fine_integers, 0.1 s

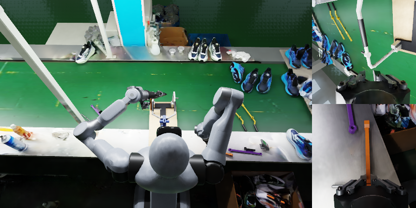R 248 -364 19, -14 -38 -91, -96 28 4, 10. L 560 -1 288, 45 -69 -57, 15 69 -71, 19. Camera -192 33 1330, 54 2 -84, 3 -100 -1
24816,-36384,1942,16765,-22090,3108,979,56040,-73,28768,-619,24143,-10790,1859

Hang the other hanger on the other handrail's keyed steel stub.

24739,-36567,4754,16756,-22044,3149,0,56041,-71,28778,-622,24138,-10792,1921
